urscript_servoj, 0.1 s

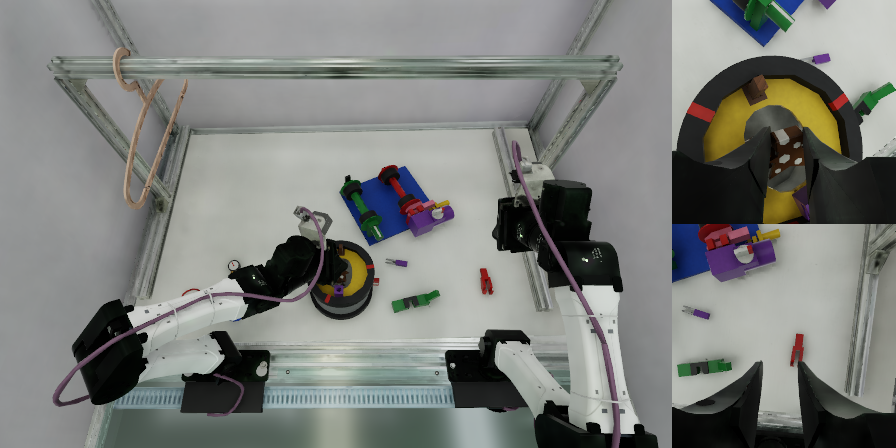R joints -2 48 65 -59 -5 -5, 220 -303 271, 74 7 -66, 9 -100 0, 30. L joints -53 63 32 0 -10 -30, 214 36 145, 64 -59 -50, -46 -81 36, 25. Camera -167 16 969, 51 3 -86, -1 -100 -4
servoj([-0.0363, 0.8319, 1.1406, -1.0368, -0.0919, -0.0931]) # right
rq_move(170) # right
servoj([-0.9281, 1.0976, 0.5658, 0.0073, -0.1725, -0.5251]) # left
rq_move(184) # left

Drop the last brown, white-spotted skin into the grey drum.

rq_move(214) # left
